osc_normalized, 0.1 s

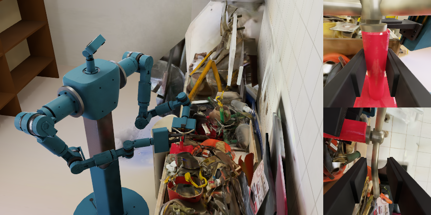R 435 196 171, 71 71 2, -12 9 99, 26. L 424 239 121, 40 -90 -18, -91 -41 0, 22. Base. Head 21 48. Camera 1148 -1064 1366, -46 69 -56, 83 55 0

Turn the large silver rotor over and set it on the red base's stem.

[-0.042, -0.047, 0.004, 0.000, -0.003, -0.002, 0.27, 0.000, 0.000, 0.000, 0.000, 0.000, 0.000, 0.57, 0.000, 0.000, 0.000, 0.000, 0.000]
